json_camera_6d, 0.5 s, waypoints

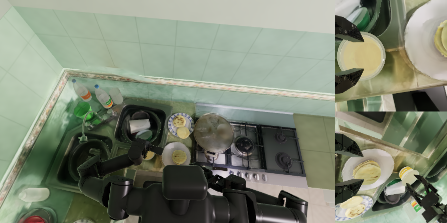R 158 391 1178, -64 -16 75, 1 -98 -20, 51. L -155 298 1271, -2 41 91, -32 86 -39, 60. Camera 1353, 2 -42 -91
{"right": {"position": [0.158, 0.391, 1.178], "rotation": [-0.766, 0.115, -0.633, 0.015, -0.980, -0.196], "gripper": 0.051}, "left": {"position": [-0.155, 0.298, 1.271], "rotation": [0.948, 0.297, -0.112, -0.317, 0.864, -0.392], "gripper": 0.060}}

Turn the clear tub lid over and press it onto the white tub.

{"right": {"position": [0.303, 0.394, 1.187], "rotation": [-0.793, -0.090, -0.603, 0.034, -0.994, 0.104], "gripper": 0.055}, "left": {"position": [-0.155, 0.302, 1.273], "rotation": [0.948, 0.298, -0.113, -0.318, 0.861, -0.398], "gripper": 0.060}}
